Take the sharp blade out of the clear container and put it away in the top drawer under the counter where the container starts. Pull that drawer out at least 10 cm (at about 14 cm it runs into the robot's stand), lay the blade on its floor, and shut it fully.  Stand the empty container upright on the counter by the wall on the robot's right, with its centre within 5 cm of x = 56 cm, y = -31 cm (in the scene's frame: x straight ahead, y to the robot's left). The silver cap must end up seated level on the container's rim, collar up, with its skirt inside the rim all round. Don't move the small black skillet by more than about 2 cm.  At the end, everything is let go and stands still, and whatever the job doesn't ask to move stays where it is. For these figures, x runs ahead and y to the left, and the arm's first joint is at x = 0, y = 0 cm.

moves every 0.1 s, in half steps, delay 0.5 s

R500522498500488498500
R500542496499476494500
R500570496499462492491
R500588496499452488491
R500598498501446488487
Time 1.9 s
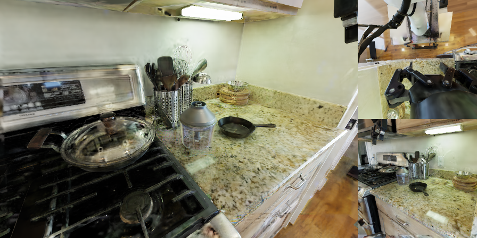C527 R586499325529594480412519457088e640425245

R502600498501444488494
R502600498501442488490
R504598498501442488495
R504596498501442488491
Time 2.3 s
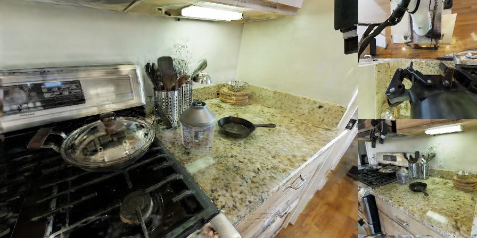C527 R586503324532593481415519451086e640425245

R502596500501442488495
R502596500499442488491
R500596500499442488495
R500596500499442488489
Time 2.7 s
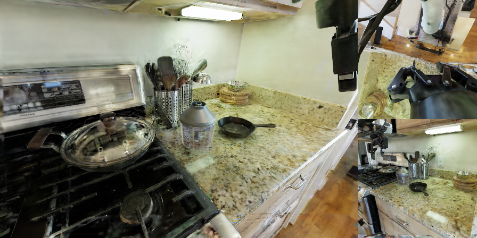C527 R585519323542590491435523428069e639425248

R498596498499442488494
R498596498499442488489
R496596496499442488495
R496598496497442488491
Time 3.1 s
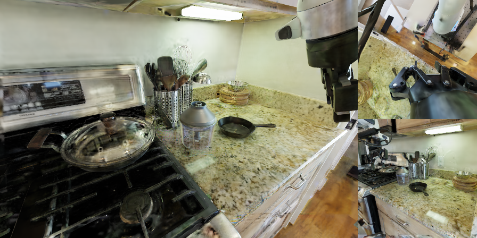C527 R585534321548588503458526413060e637424250

R494598497497442488495
R494598497497444488489
R493600495497444488494
R493602495497446488489
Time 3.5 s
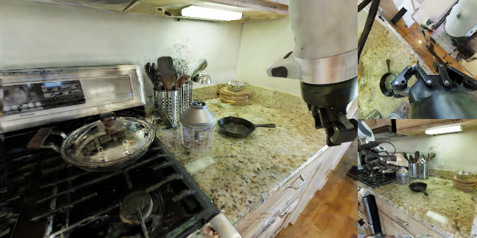C527 R585547321551585514482526405050e634424253

R495604494497448490495
R495580494497464494500
R510578503502474500500
R521576512509478507500
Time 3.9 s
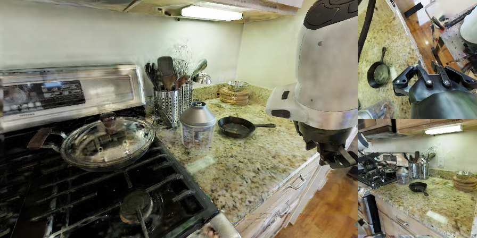C527 R585563320550582530515525404037e627423261

R532582519513480511500
R529566511507488509500
R538564514508494513500
R543562521512498517500
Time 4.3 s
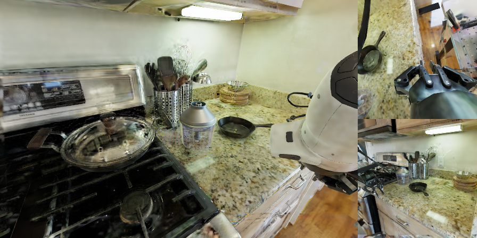C527 R586576319546579541540523411029e618425270

R556566530516500520500
R548556519512502517500
R553556524512502517494
R550550531516500518494
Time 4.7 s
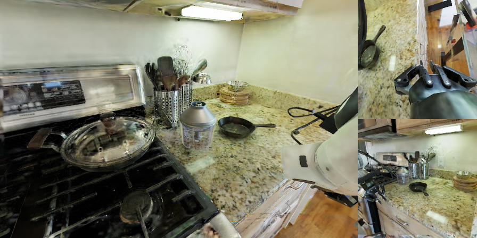C527 R590585322539577551549529418029e612427280

R550548535518500520500
R547546529516502518500
R534536520511502513500
R526528519509500511500
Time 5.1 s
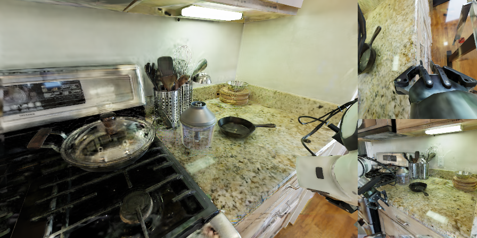C527 R597594325531576557548539422028e608431290

R520522520507500511500
R519518522507500511500
R521516522507500511500
R520514520507500509500
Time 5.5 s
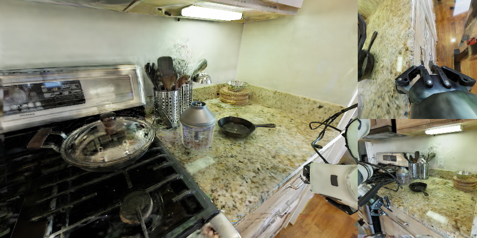C527 R604600329524574563546549426023e605436299

R520514518507500509500
R520512516507500507500
R518512514505500508500
R513508511505502506500
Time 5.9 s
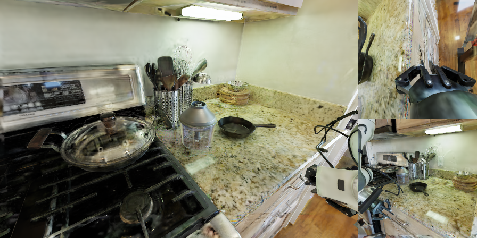C527 R607603331520572566544553428023e603440304

R511504509503502506500e494506505
R507500507
R503500508
R499498506
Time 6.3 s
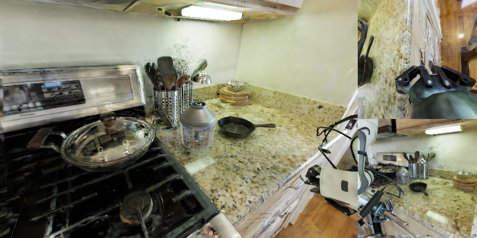C527 R609605333517571568543557430023e603442307

R496498504
R498498504
R498498502
hold
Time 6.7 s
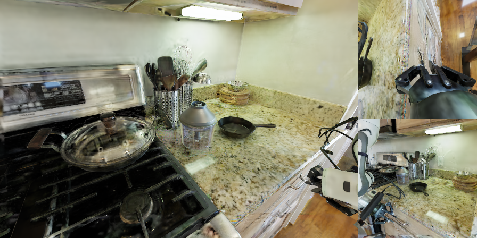C527 R610606334517571568542557430023e603443309

hold
hold
hold
R497516512507500505500
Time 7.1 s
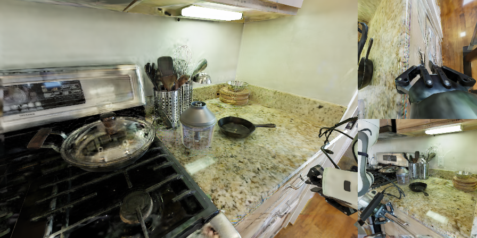C527 R610606334516571569541558430023e602443309

R496530521513498509500
R498534520513498509500
R500544518511500507500
R498544518507500505500
R498542520506500503500
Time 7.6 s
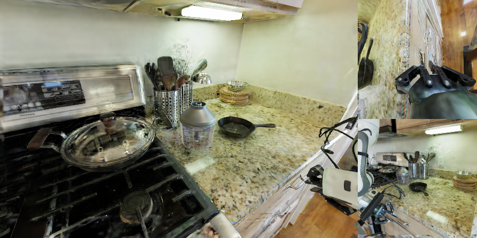C527 R610606334515571569541559430023e602444309

R498534518
R500530518
R500526516
R500524518
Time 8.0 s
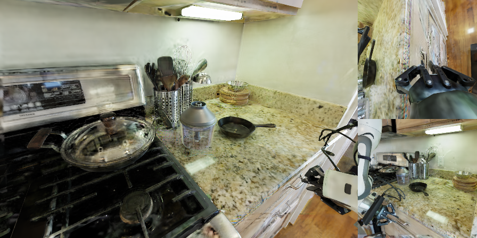C527 R610608337511567573539565435023e599448312

R502522518e483528514
R502520516504500500500e483526512
R501518510
R498516504
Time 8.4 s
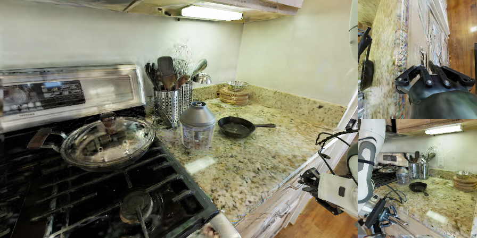C527 R610612339511566574538566436023e597452316

R498512504
R498510504
R500508504
R500508502
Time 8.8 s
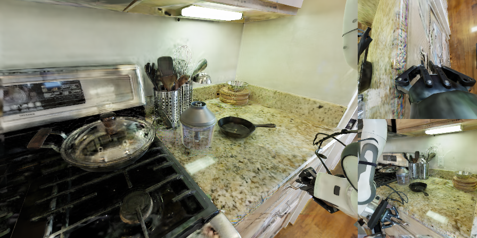C527 R610614342511566575538567436023e596454317

R500506502
hold
hold
hold
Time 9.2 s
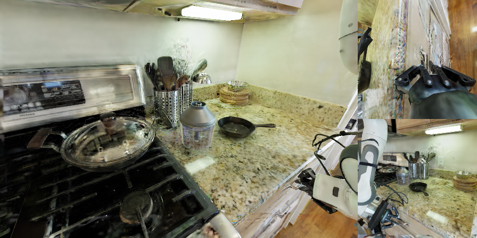C527 R610615342510565575538567436023e595456318

hold
hold
hold
hold
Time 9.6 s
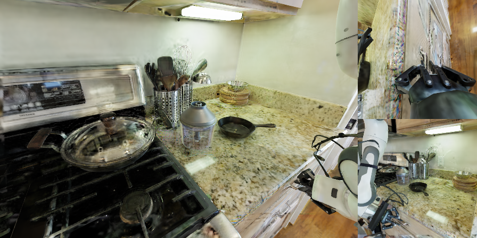C527 R610616342511565576538568437023e595457319

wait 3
R500496498500500500477
R500496498500500500477
R500496498500500500481
R500500498498500500489
R500500498498500500489
R500500498498500500489
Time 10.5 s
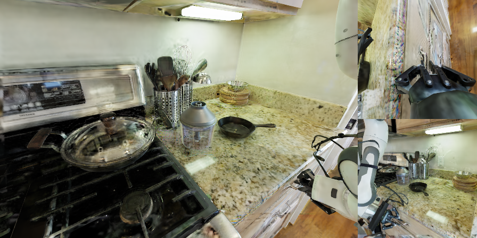C527 R610616342511565576538568437022e595458319

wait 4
R508500483490500497490
R518500466483500492490
R529500451479500488490
R535500438478500486490
R530500444483498488490
R532500444487498489490
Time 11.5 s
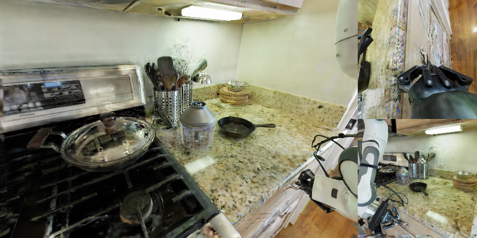C527 R610616342510564576538568437012e595457319

R528500449489498491490
R527500453491498493490
R522500461493498493490
R520500464495498494490
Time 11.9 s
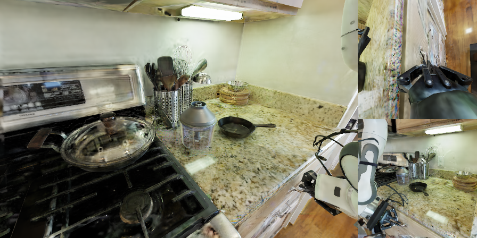C527 R612616339513569571539562432011e596455317

R518498466495500494490e487502493
R518498466497500494490e485502492
R518498466
R520498466
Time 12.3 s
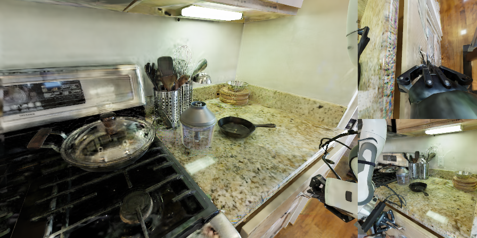C527 R615616334514572568540559430011e597454317

R519498468498500496490
R515498472
R512498479
R510498483
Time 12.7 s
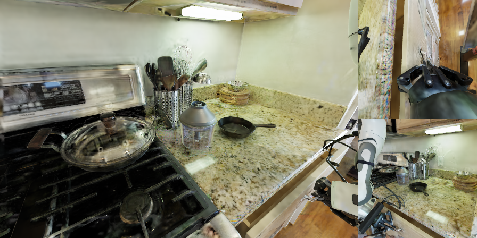C527 R617616331514573567541557429011e596454317

R508498485
R508498485
R507498487
R505498489
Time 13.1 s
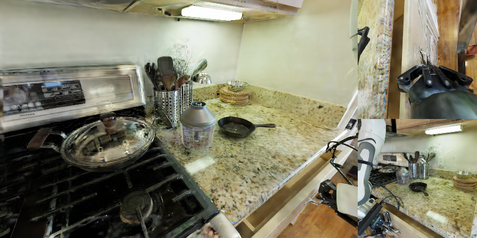C527 R618616328515574566542556428011e596454317

R502498496
hold
R496498504
R497498506
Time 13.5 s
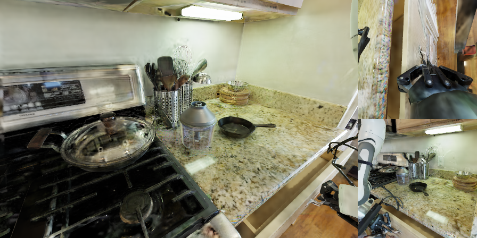C527 R619616328515574565542555428011e596454317

R497498506
R495498507
R497498506
R497498506
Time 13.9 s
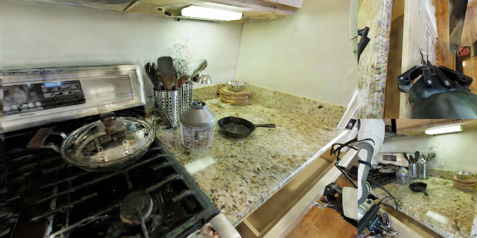C527 R620616326516574565542554427011e595454316

R497498506
R497498506
R497498506502500500514
R497498506
R497498506
R500500502500502500495
R498502504500502500490
R500502504498502500493
hold
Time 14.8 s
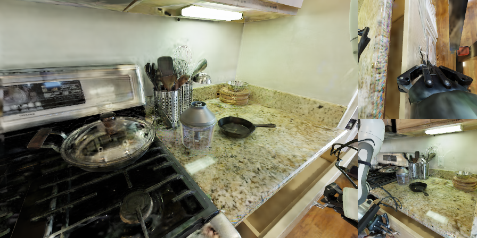C527 R620616326516574566543555428015e594455316

hold
hold
hold
hold
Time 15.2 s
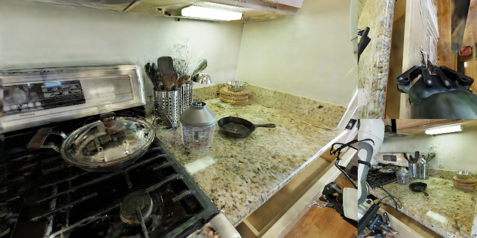C527 R619615326515573567543556429015e594455316

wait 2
R499484490493500493500
R498468480487502487500
R491446471484502482500
R480430466484500482500
R472418463486498483505
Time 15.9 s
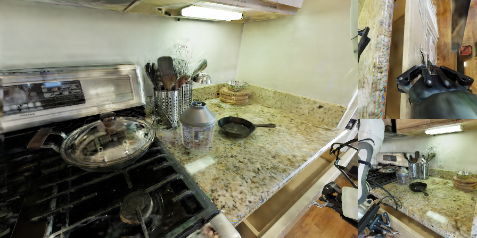C527 R619616326516574566542555428015e595454315

R466412464490496485505
R462412466494496485508
R460416468496496484500
R454436481501494490512
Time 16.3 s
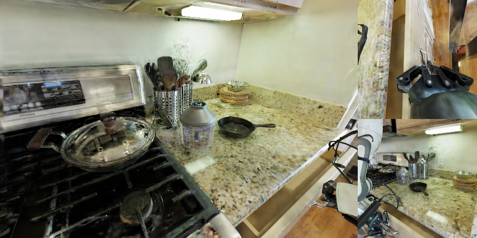C527 R618613324522577560542548423015e597449311

R446454500505492493509
R447474514508492497514
R450490518508494497507
R471500509506494495505
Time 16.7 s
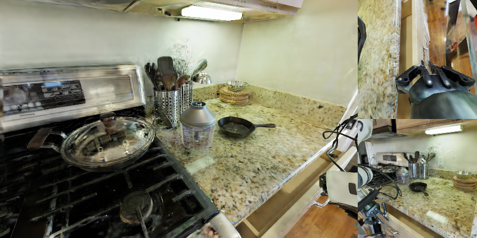C527 R612603321529579555543540419023e603437299

R490506499503494492500
R505508493501496490500
R513510491501496490500
R513510491501496490500
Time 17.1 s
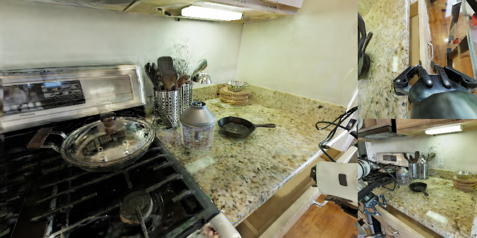C527 R603596322528577557543542420039e607431289

R513510491501496490500
R513510491501496492500
R509508493501496494500
R506504497
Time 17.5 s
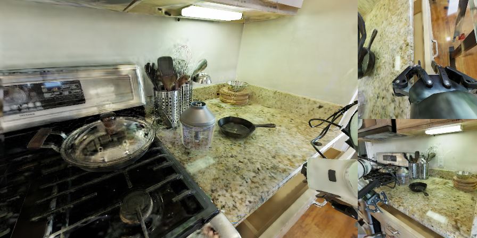C527 R598595324527577558543544421041e607431289

hold
hold
R498498502
R498498502
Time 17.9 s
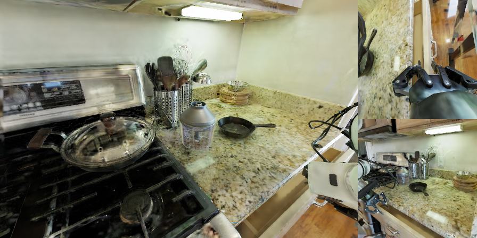C527 R600596323529576558546543422041e606432289

hold
hold
R501508506
R501518510
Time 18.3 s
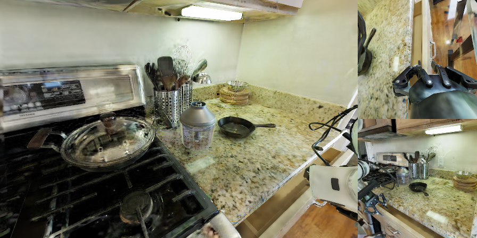C527 R600596322529575559547542422041e604433290

R504530514
R504540514
R508546513
R510550515
R509540511
R509530509
R517518490485502496500
R525510473473502489500
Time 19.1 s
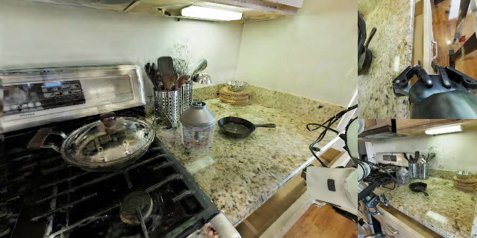C527 R600598323529575560547543423041e603434292

R534502460462502482500
R537496454457504479500
R534496458464504484500
R535496454466504486500
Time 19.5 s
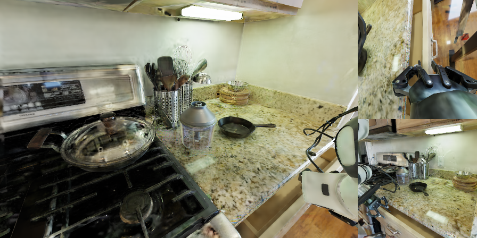C527 R600602324530575559548542423041e599438297

R537496454466504488500
R537496450466504488500
R533498456473504491500
R534496458475504493500
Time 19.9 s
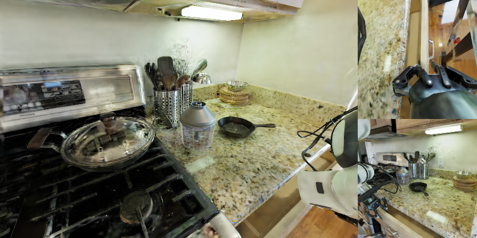C527 R602603321536579549551528418041e601437297

R532496460477502492500
R532496458475502493500
R532496458475504493500
R532496458475504493500
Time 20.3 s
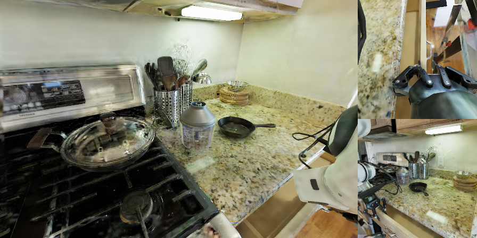C527 R604602318543581539552514416041e603436297

R528496463481504496500
R525496469486502500500
R521496473490502501500
R521496475490502501500
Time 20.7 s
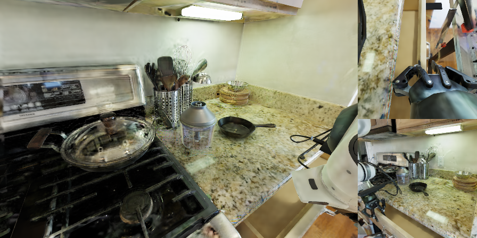C527 R606602315547582533552504415041e604436297

R519496476492504501500
R519496476492504501500
R518496480494504501500
R515496486
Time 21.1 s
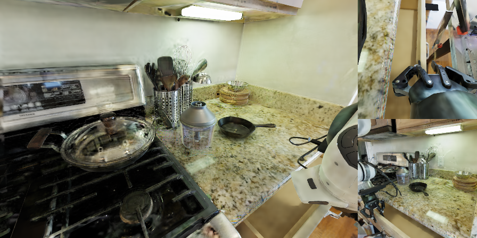C527 R607602313549582528552498415041e604435297

R509496493
R502498502
R498498504
R495500507
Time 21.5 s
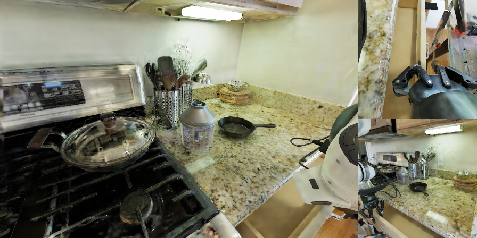C527 R608602311549583525551496414041e605435297

R495500507
R495500507
R495500507
R495500507
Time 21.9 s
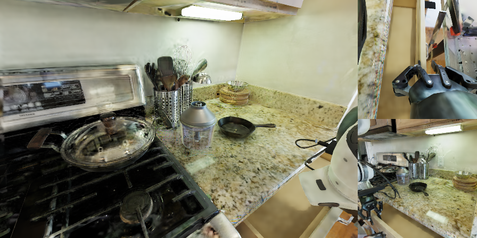C527 R611602309550584523550494414041e606434296

R495500507
R495500507
R495500507
R479480506
R462460506
R447438512500498502500
R438422521502496504500
R426402542501496508500
R418388559499496512500
R408376575498498514500
R399368586498500516500
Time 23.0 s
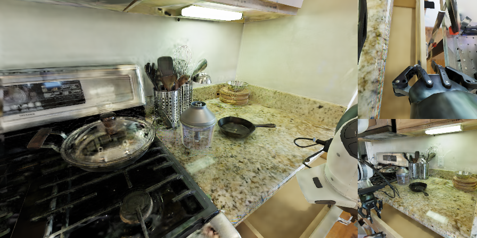C527 R608600309550584522549493413041e608433293

R393366586498512520500
R386370583498522522500
R386378581499538526510
R388388579499550528510
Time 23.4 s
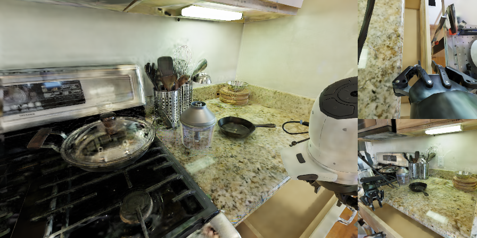C527 R596587314547586519549493413041e615427280

R390398577499560528513
R394406576497564528506
R394410574499570528511
R394416576499572528506
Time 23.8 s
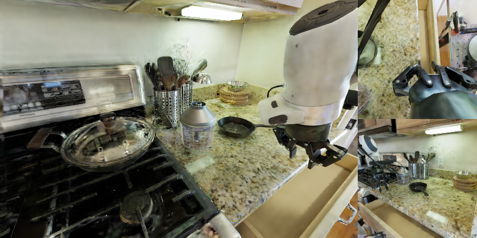C527 R582570325539590517545497411041e624423268

R392422578499576526510
R390428583499576524505
R389442589498578520509
R386456593498580518500
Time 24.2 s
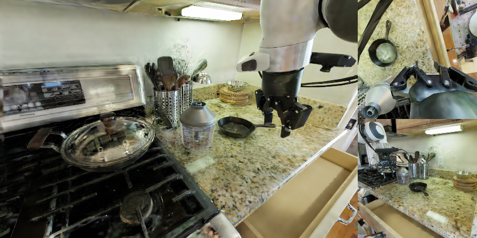C527 R564550337525597508516504401058e626423266

R380476598496582515506
R376492600495582511500
R382510598494578505500
R386524593494572501500
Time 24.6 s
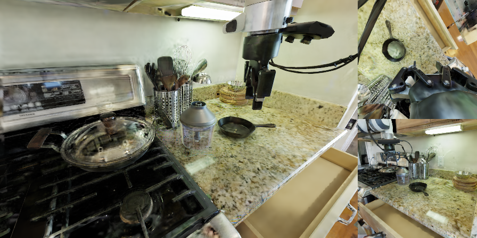C527 R549535346510599503481505402069e624424270

R406532577494558499500
R423534565496546496500
R453530549497530494500
R476522537499520492500
